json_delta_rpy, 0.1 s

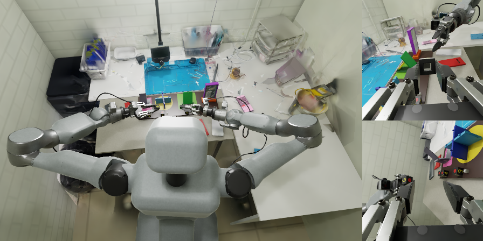R 461 -7 160, 25 95 -17, 22 -23 -95, 49. L 438 140 184, 37 -90 -22, -93 -36 -10, 24. Camera -187 -14 1140, 50 1 -87, 4 -100 1

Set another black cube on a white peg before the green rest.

{"right": {"position": {"x": -3.2, "y": 6.2, "z": 4.6}, "rotation": {"roll": 5.2, "pitch": 2.1, "yaw": 1.8}}, "left": {"position": {"x": 6.8, "y": -16.1, "z": 6.8}, "rotation": {"roll": -4.5, "pitch": -2.3, "yaw": 0.4}, "grip": 0.00}}
